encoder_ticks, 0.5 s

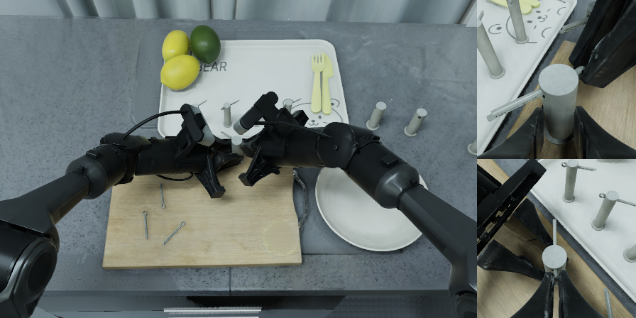R joints 31 105 -79 37 31 -51, 398 8 79, 42 58 -70, 82 -57 1, 3. L joints -15 109 -66 -87 42 116, 410 36 37, 36 -78 -52, -91 -42 -1, 19. Camera 5 11 705, 51 2 -86, 3 -100 -1
2400,3240,1148,2465,2395,1465,3,1880,3293,1292,1059,2527,3372,19

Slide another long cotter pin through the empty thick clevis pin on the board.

2401,3241,1148,2463,2399,1471,18,1880,3293,1292,1059,2527,3373,0
